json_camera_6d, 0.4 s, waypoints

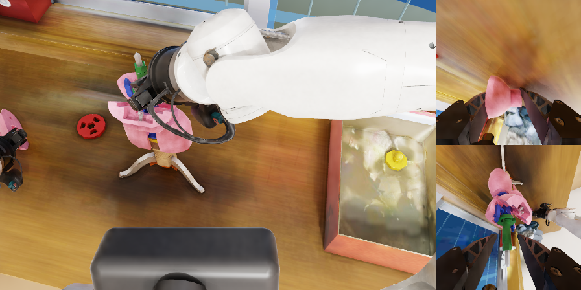R -105 -110 639, -49 -9 87, -73 59 -35, 44. L -496 -14 967, -16 -29 94, -81 58 4, 47. Camera 854, -1 -49 -87
{"right": {"position": [-0.105, -0.110, 0.639], "rotation": [0.483, 0.802, 0.352, -0.727, 0.591, -0.349], "gripper": 0.044}, "left": {"position": [-0.496, -0.014, 0.967], "rotation": [0.558, 0.761, 0.331, -0.813, 0.581, 0.036], "gripper": 0.047}}

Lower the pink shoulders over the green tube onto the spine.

{"right": {"position": [-0.091, -0.097, 0.631], "rotation": [0.432, 0.837, 0.335, -0.699, 0.546, -0.462], "gripper": 0.045}, "left": {"position": [-0.496, -0.014, 0.967], "rotation": [0.558, 0.761, 0.331, -0.814, 0.580, 0.036], "gripper": 0.001}}
